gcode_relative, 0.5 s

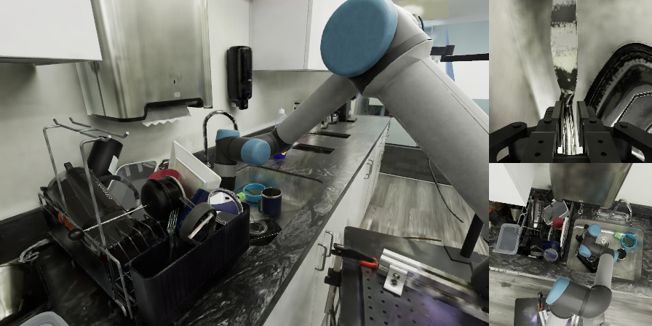R 701 48 -26, -4 22 -97, -22 -95 -21, 12. Camera 242 564 432, 54 -77 -35, -82 -57 -1

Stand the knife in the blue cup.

G91 G1 X-1.8 Y-37.9 Z-3.6 A-7.5 B2.3 C-9.6 S0.0
